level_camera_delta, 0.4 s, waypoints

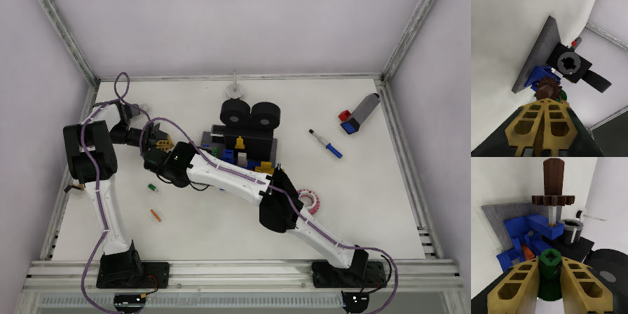R -102 836 473, 25 70 67, 8 -70 71, 24. L -224 871 543, 94 34 -4, 31 -81 49, 0. Camera 966, -2 87 49, 100 2 0

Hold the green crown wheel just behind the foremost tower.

R500498499500500500476 L499510503476485483500
